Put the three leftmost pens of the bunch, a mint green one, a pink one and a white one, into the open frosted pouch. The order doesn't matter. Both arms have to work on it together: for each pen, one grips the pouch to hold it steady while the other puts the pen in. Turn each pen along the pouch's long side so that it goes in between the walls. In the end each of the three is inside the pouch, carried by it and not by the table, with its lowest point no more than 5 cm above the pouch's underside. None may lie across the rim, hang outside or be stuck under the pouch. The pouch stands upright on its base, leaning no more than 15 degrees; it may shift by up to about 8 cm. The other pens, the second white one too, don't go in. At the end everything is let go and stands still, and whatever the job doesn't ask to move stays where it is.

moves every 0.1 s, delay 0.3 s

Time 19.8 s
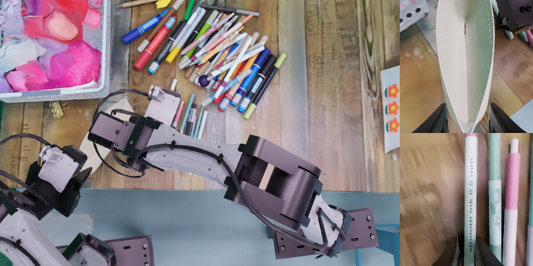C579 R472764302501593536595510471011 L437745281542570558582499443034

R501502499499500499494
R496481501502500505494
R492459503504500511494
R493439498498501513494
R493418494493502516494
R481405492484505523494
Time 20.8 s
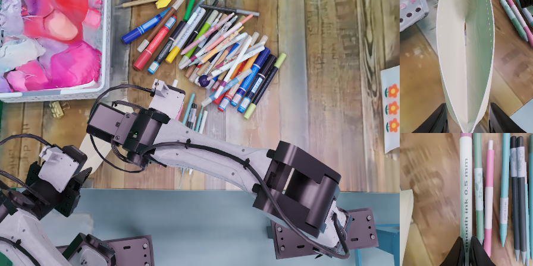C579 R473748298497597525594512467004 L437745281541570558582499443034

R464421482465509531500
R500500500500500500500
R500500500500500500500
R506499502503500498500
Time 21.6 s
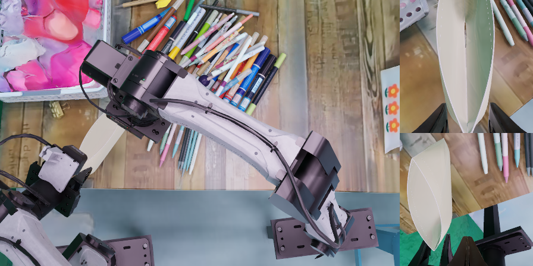C579 R466725295475596490584516448000 L437745281541570558582499443034

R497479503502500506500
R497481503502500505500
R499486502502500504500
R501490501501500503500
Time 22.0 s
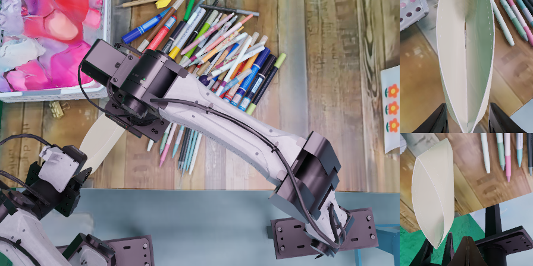C579 R465724295474596491583518448000 L437745281541570558582499443034

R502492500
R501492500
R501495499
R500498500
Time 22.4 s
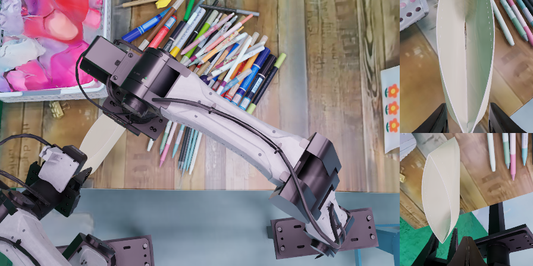C579 R464721296472596493583520448000 L437745281541570558582499443034

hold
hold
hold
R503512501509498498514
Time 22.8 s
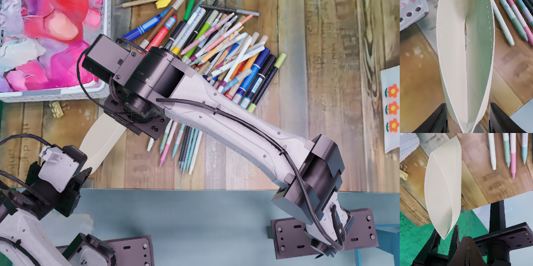C579 R465720296470595493583522448000 L437745281541570558582499443034

R505524502517496496511
R513541501526494491524
R517554500533492486516
R517564504532493484518
R516567509530495484511
R513561512521498487505
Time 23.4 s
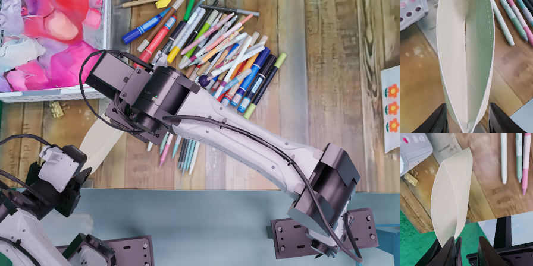C579 R464725297468594508584533457024 L437745281541570558582499443034

R510553511513500489500
R509538508507501490500
R510532503504500490500
R511527500502500491500
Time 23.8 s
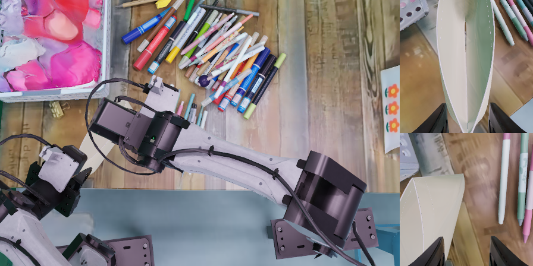C579 R464741298473591531588536470038 L437745281541570558582499443034

R509524499502500492500
R509523498501500492500
R509523498501500492500
R507520498501500493500
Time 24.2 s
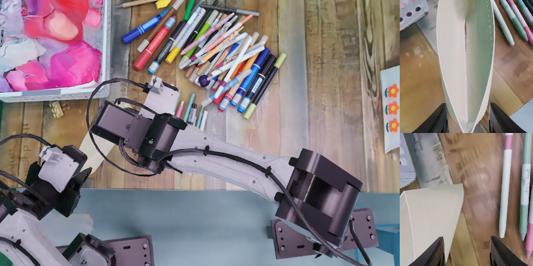C579 R464744300475591534589536472038 L437745281541570558582499443034

R504513498501500496500
R501505499
hold
hold
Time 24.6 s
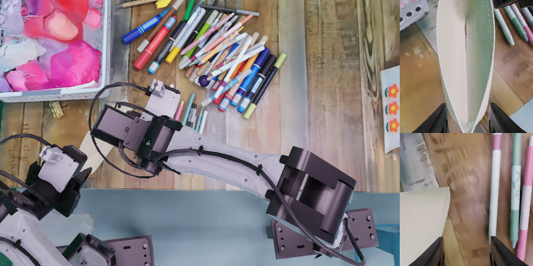C579 R466749299480592534591530472038 L437745281541570558582499443034

hold
R502515499498500496491
R505531498497500492491
R507539498496500490495
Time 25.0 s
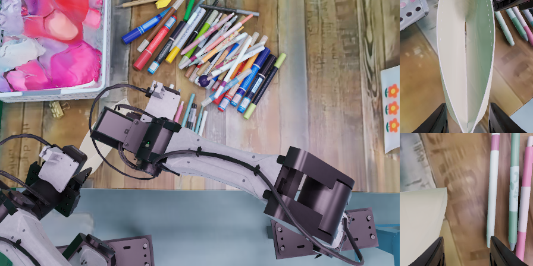C579 R467750299481592535591530472038 L437745281541570558582499443034

R508537497496500490500
R505524498498500493500
R503514499499500496500
R501505500
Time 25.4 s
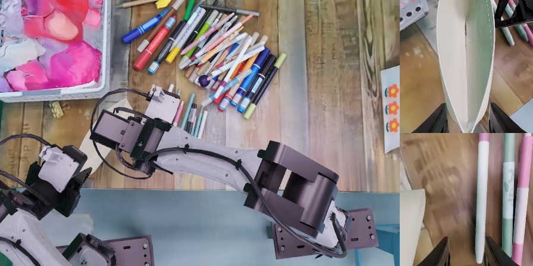C579 R468760299489594532593521471029 L437745281541570558582499443034

R501504500
R501504500
R501504500
R501504500
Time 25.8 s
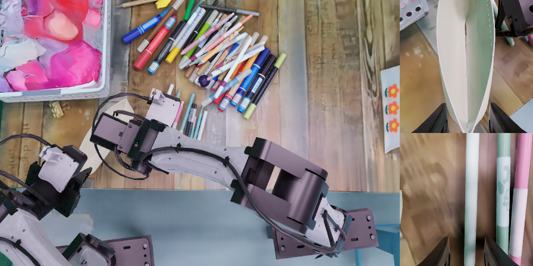C579 R469764298493595531594516471029 L437745281541570558582499443034

R501504500
R501504500
R501504500
R501503500
R500503500
R500503500
R500503500
R500503500
R500503500499500499471
R500503500499500499471
R499502500499500500492
R499502499499500500494
R499502499499500500494
R499501499499500500494
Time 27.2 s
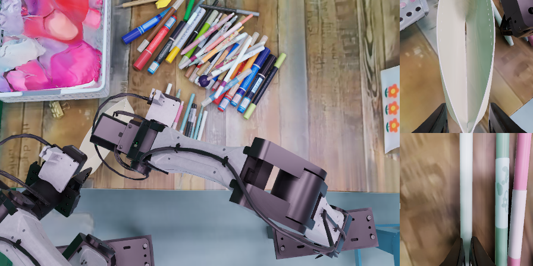C579 R470764298494595531594516471008 L437745281541570558582499443034

R495480501501500506494
R490459503503500512494
R488436502497501515494
R487415500491502517494
R480399499480504522494
R474393500473507528494
R475393496467507530494
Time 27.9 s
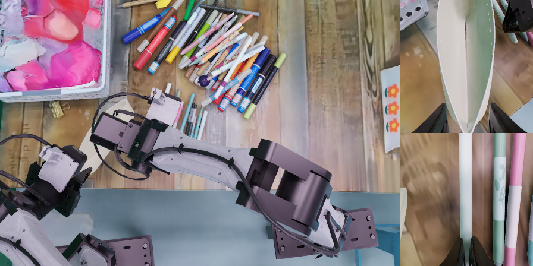C579 R470759297493596528594516471008 L437745281541570558582499443034

R476394490464507531494
R473403485463506531494
R471418483461506529494
R465436478459505526494
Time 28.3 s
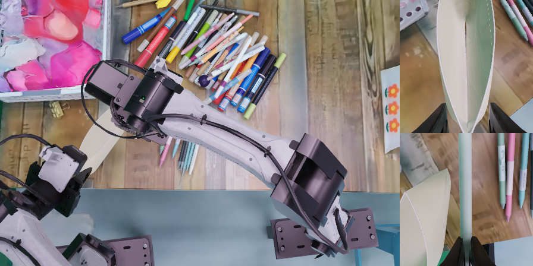C579 R467732299478598504588521458008 L437745281541570558582499443034

R460444476460506526494
R461458475466505523494
R466468475471504519494
R479472482480503514494
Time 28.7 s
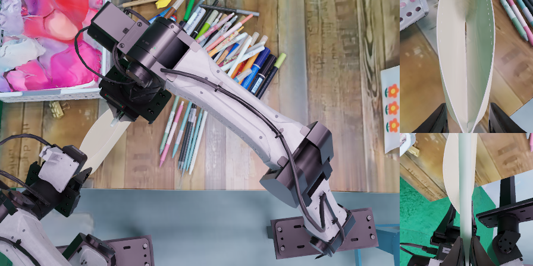C579 R458713297455585473578523442008 L437745281541570558582499443034

R492477484486501508494
R500482488491501504494
R501484491494500504494
R501485492495500503494
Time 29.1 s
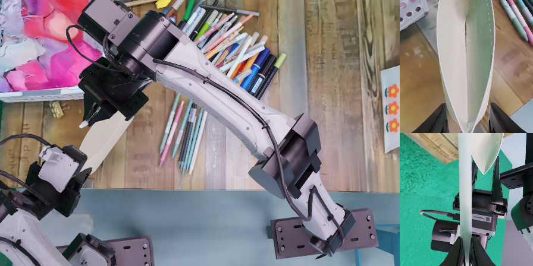C579 R448708294440569458572522434008 L437745281541570558582499443034

R502485493496500504494
R502486494497500503494
R502488496
R502488497
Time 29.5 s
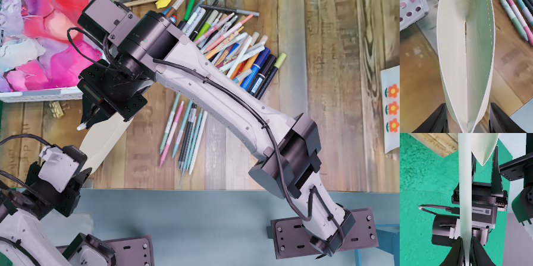C579 R447707293439566455571519432008 L437745281541570558582499443034

R502489498
R503490499
R502490499
R502492499
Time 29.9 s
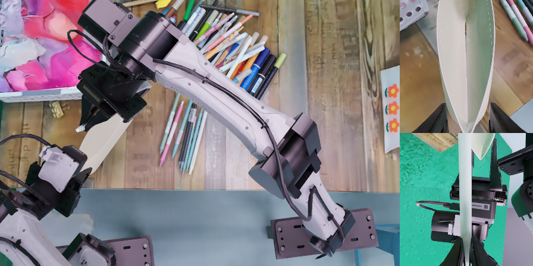C579 R447707292439564453571518432008 L437745281541570558582499443034

R500495500
R500497501
hold
hold
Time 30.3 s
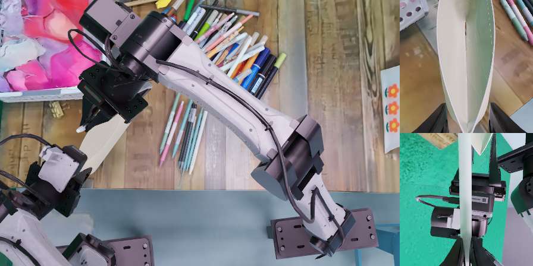C579 R448705291438563454571519432008 L437745281541570558582499443034

hold
hold
hold
hold
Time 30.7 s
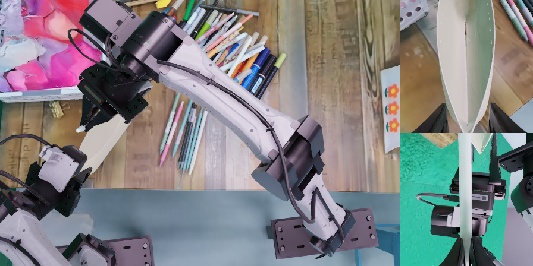C579 R448704291438563454571519432008 L437745281541570558582499443034

R500502501
R500502501
R499502500
R496514501498500497494
R492527503496501494494
R490542505494501491494
R488557507492501488494
R492563507492500490494
R496562506494500494494
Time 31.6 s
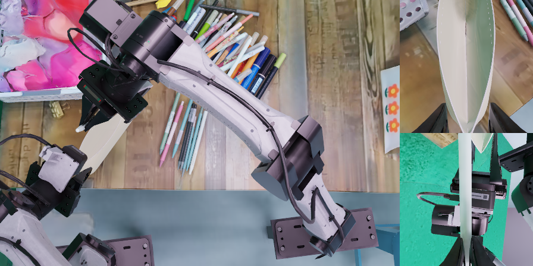C579 R447705292438563454570519432008 L437745281541570558582499443034

R502557503494500496494
R504552500493500496494
R505541500494500497494
R505536500495500498494
